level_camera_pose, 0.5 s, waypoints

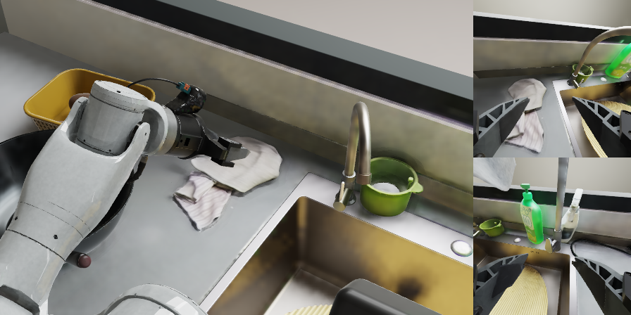R 499 649 465, 32 56 77, 92 1 -40, 79. L -14 680 819, 63 58 52, 69 -11 -71, 74. Camera 854, 0 65 76, 100 0 0
R625662366532556577592501460079 L497670455563558552569489429074

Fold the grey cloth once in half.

L488685473550561561586471459067
